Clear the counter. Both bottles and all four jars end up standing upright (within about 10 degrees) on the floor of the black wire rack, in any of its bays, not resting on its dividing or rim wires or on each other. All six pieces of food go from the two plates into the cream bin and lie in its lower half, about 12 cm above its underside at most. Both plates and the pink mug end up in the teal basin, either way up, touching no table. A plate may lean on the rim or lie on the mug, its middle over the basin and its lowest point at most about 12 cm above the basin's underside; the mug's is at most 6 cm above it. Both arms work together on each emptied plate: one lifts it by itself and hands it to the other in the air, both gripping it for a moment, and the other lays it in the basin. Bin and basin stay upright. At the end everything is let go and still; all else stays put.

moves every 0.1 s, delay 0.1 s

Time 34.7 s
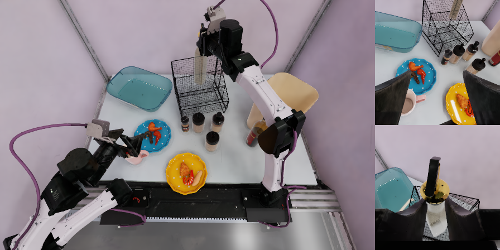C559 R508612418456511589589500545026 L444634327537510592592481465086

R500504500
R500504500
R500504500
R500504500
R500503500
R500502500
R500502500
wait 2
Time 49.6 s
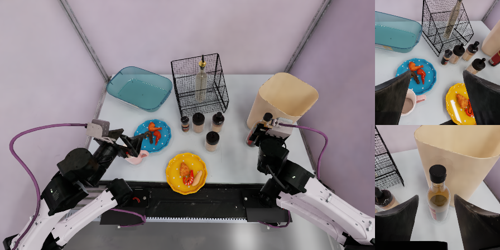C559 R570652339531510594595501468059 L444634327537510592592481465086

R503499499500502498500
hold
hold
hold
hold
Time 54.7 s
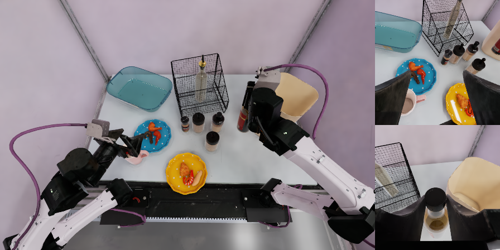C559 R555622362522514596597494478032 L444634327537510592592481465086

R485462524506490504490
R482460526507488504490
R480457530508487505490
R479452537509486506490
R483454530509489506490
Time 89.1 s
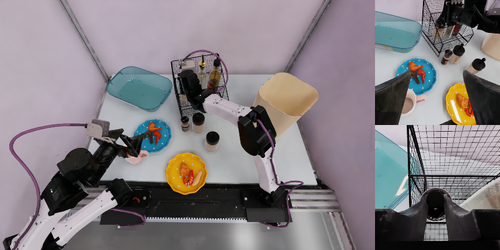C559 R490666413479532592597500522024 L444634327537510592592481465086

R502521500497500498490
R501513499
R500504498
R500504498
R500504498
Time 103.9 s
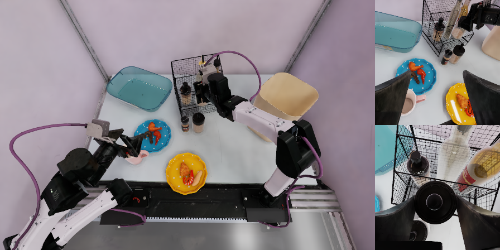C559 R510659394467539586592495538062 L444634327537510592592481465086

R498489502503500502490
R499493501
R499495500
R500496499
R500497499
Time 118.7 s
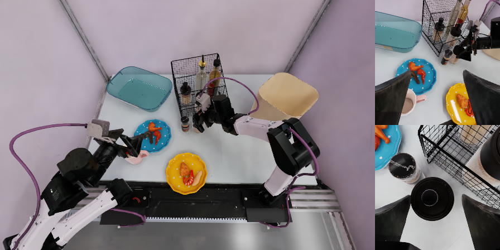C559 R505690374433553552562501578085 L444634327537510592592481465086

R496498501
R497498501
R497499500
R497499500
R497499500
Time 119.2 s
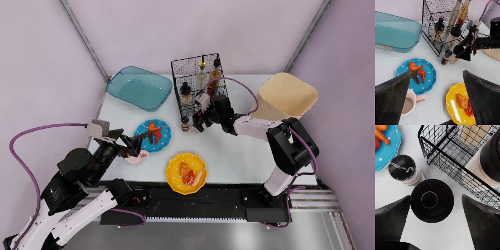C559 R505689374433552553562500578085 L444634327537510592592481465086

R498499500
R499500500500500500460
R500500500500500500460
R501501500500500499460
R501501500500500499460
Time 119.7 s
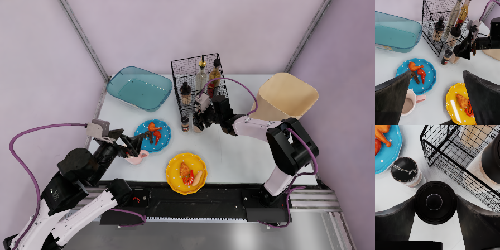C559 R504689374433551554562500578062 L444634327537510592592481465086

R501501500500500499460
R501501500500499499460
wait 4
R503493496
R505484492
R507472491
R507460490
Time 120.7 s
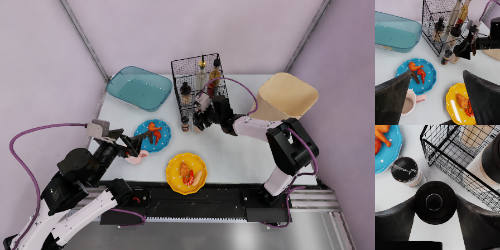C559 R504689373433552553562500578062 L444634327537510592592481465086

R513448489501501501490
R517436490504501503490
R528422498509505506490
R520428505511504507490
R527425511513507507490
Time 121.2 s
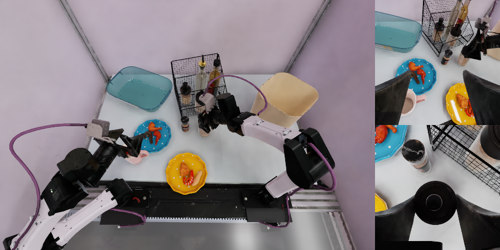C559 R512681366437559551564503576062 L444634327537510592592481465086

R529426521514511507490
R537423529515516507490
R528431527515514507490
R527428536517517508490
R526427540518518509490
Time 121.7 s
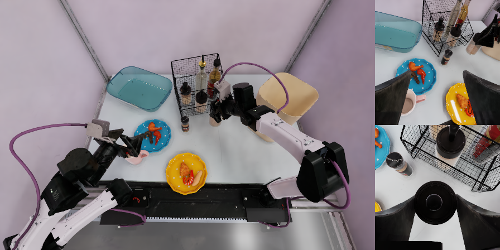C559 R525667372445554564575498566062 L444634327537510592592481465086

R519436533515515508490
R515439540516515508490
R509447544515515508490
R505454544514513508490
R500462544514511508490
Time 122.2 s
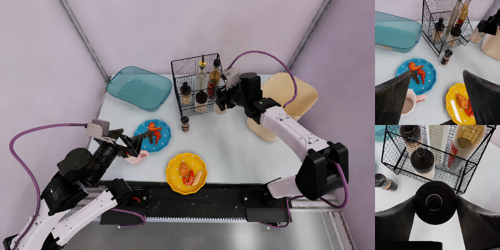C559 R531658384456549575585495552062 L444634327537510592592481465086

R498465540515509507490
R497462536516507508490
R497463532516505508490
R497467526514504507490
R498471523513503507490
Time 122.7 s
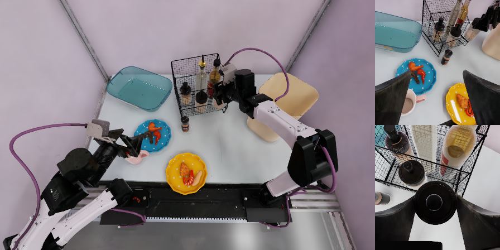C559 R530660391460546579588495547062 L444634327537510592592481465086

R499474520511503506490
R500474517510503505490
R500477516509503505490
R500479517509503504490
R500481518509502504490
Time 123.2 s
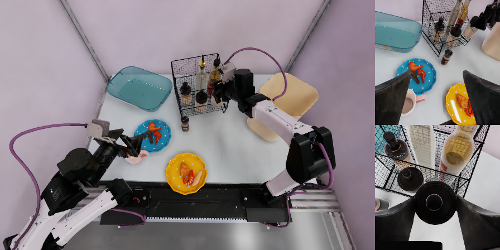C559 R529660394460543581588495547062 L444634327537510592592481465086

R501482518508502504490
R501483515507502504490
R502483513506502503490
R502484510505502503490
R502484510505502502490
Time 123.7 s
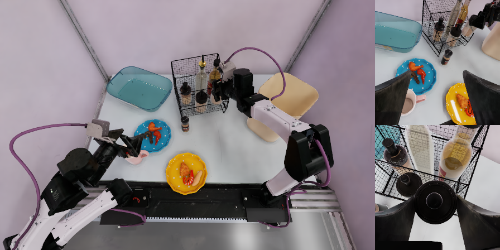C559 R529660396459540582589495546062 L444634327537510592592481465086

R503484510505502502490
R503484510505502502490
R503484509505502502490
R502485507505502502490
R501485505505501502490
R499485503505500502490
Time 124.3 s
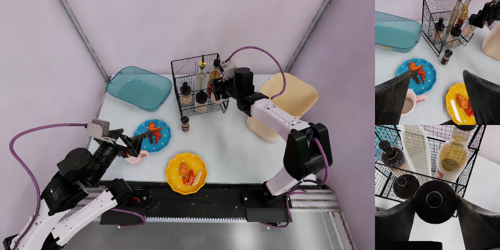C559 R530659398461540583589495545062 L444634327537510592592481465086

R498486503504500502490
R498486503504500502490
R498487502504500502490
R498489502504500502490
R498492500
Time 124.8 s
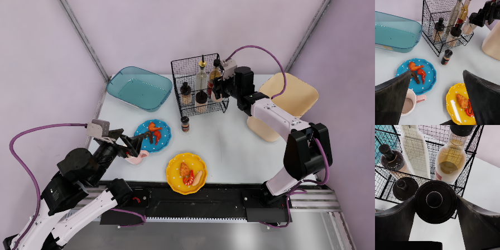C559 R530658399461538584590495544062 L444634327537510592592481465086

R499495499
R499497498
R500498498
R500498497
R500499498
R500499498
R501499498
R501499498
R501499498
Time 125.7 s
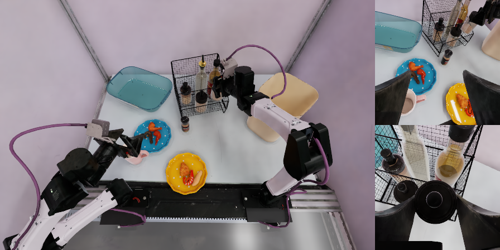C559 R530656399461536585590495544062 L444634327537510592592481465086

hold
R500501499
R500503499
R500504499
R500504499
R501507500
R501510501
R501513502
R499513502
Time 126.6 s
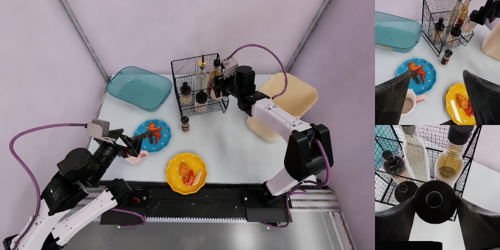C559 R530655399461535585590495544062 L444634327537510592592481465086

R499514502
R499516503
R499519503498500499490
R499521503
R499522504497500499490
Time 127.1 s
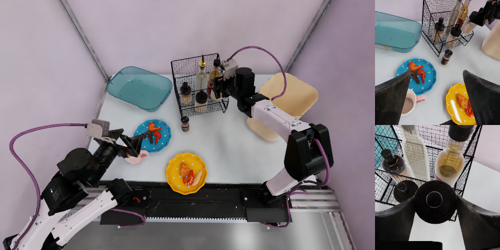C559 R530657399460534585590495544062 L444634327537510592592481465086

R499522504497500499490
R498524504496500499490
R498527505496500499490
R498530505495500498490
R498532505494500498490
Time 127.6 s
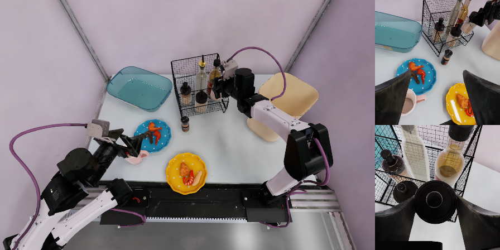C559 R530657399460533586590495544062 L444634327537510592592481465086

R499532504494500498490
R499528504495500498490
R499529503494500498490
R499530504494500498490
R499532504494500498490
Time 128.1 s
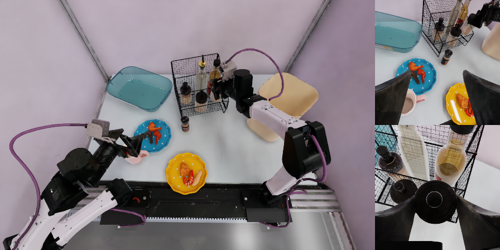C559 R530660400461535585590495544062 L444634327537510592592481465086

R499533504493500498490
R499532504493500498490
R499529503494499499490
R500529503494499499490
R500529503494499499490
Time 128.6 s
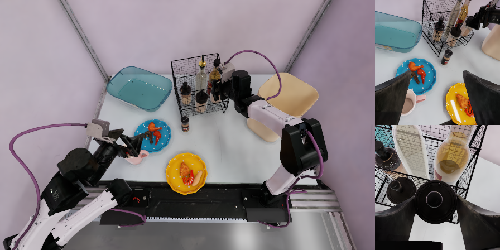C559 R529664401461537584590495544062 L444634327537510592592481465086

R499531503493500498490
R499532503493500498490
R498532503493499498490
R498528502493499499490
R498528502493499499490
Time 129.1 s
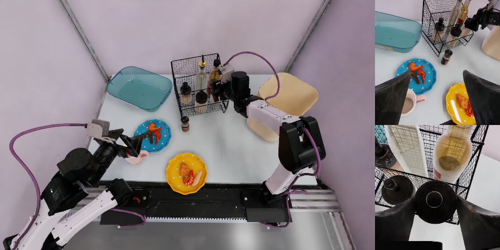C559 R530667402462540584590496543062 L444634327537510592592481465086

R498528502493499499490
R498530502492499498490
R499531502492499498490
R499531503491499498490
R499527502492499498490
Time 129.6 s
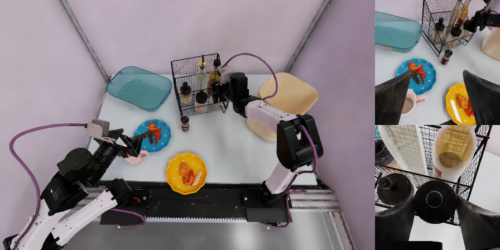C559 R529671402462542583590496543062 L444634327537510592592481465086

R499526502492499498490
R499525502492499498490
R498526502491499498490
R498527503491499498490
R498526502491499498490
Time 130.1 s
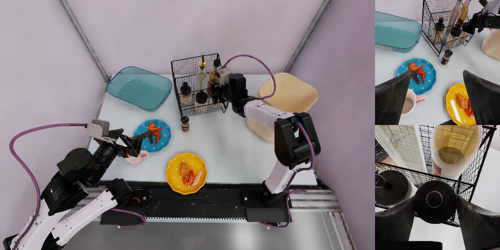C559 R529675403463545581590497543062 L444634327537510592592481465086

R499522502492499499490
R499517502494499499490
R499515501494499499490
R498515501495499499490
R498515501495499499490
R498515501495499499490
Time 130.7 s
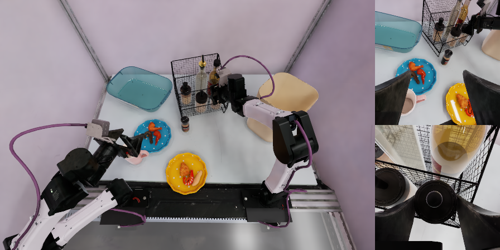C559 R529677403463547580590497543062 L444634327537510592592481465086

R499514501495499500490
R499510499496499500490
R499507498497499500490
R499506497
R500506497
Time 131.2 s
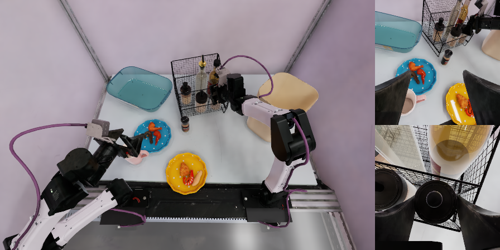C559 R529679404463549579590498543062 L444634327537510592592481465086

R499506497
R500506497
R500506497
R500506497
R500506497
R500506497
R500506497
R500506497
R500505497
R501505497
R501505498
R501505498
R500505497
R500505497
R501505498499500499514 L508508508498502502500
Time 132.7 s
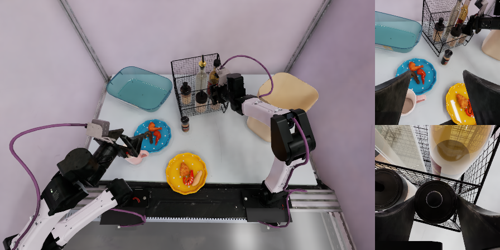C559 R529679404463549579590499543062 L444634327537510592592481465086

R501505498499500499509 L516516516497504504500
R501505498499500499509 L525525524495506506500
L535530527494510508500
R501495502 L539527526495512508500
R501494502 L529513518499510504500
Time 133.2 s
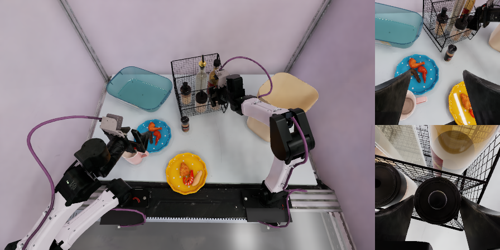C559 R529682403463553577590500544071 L449643334537520591593485465086

R501494502 L526510519500509503484
R501493503 L526510521500508503484
R501491504503500501500 L530517526499508505488
R500491504503500501500 L526518521498507505500
R501484500 L526518521499508504500
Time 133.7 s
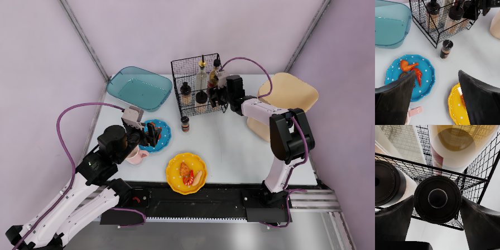C559 R529683403463553576590500544071 L459651342543529585590490458070

R502477496 L526513521500508503500
R504471493 L530516526500509504500
R504471492 L525513522500507503500
R505468490 L525514523500507504500
R506469489 L525509524501508503500
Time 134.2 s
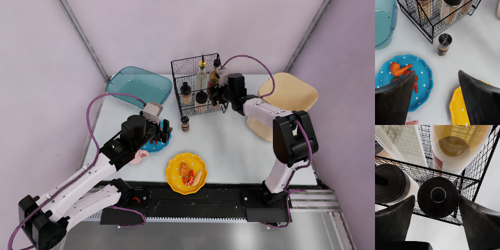C559 R530677402462550578590499544071 L469663350546541579587494452070

R508469487 L529507528501509502500
R506471490 L525501524502507501500
R509467485503501501500 L526500525502507501500
R511464478506501502500 L528498526503508501500
R512469477506501502500 L527497525503507501500
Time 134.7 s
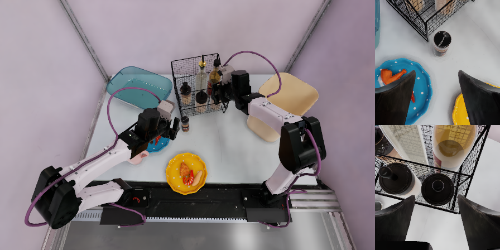C559 R532669398463550578590499544071 L476673357548550572584498446070

R516474469508502502500 L523499520502507501500
R519481467511502503500 L517496514502506500500
R521487462512503504500 L517492514503505499500
R516485474511503503500 L515491512503504498500
R516476478513504504500 L511491508503503498500
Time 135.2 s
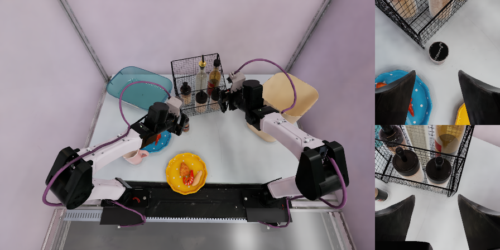C559 R538663383462541583591498542071 L482677363549554568581500442070

R517474478513504504500 L508489505504503498500
R523480469512505504500 L507487504504503497500
R520483475509505503500 L507487504504503497500
R522480477507506503500 L506488504503502497500
R523483477503507502500 L506488503503502498500
